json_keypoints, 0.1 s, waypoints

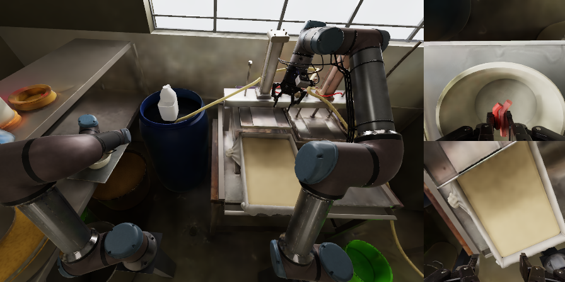R 529 -212 469, -28 13 -95, -42 -91 0, 55. L 454 786 94, 6 33 -94, -100 5 -4, 17. Camera -128 57 934, 67 4 -74, 9 -100 2
{"right": {"points": [563.0, -227.3, 582.9, 544.9, -178.1, 468.6, 513.3, -245.9, 468.9]}, "left": {"points": [447.0, 746.5, 206.7, 435.4, 787.0, 92.9, 472.4, 785.1, 94.4]}}

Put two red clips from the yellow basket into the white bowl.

{"right": {"points": [562.1, -228.6, 582.5, 544.9, -178.4, 468.5, 512.7, -246.4, 468.3]}, "left": {"points": [448.4, 761.1, 167.9, 429.8, 801.7, 53.7, 479.9, 799.1, 55.7]}}
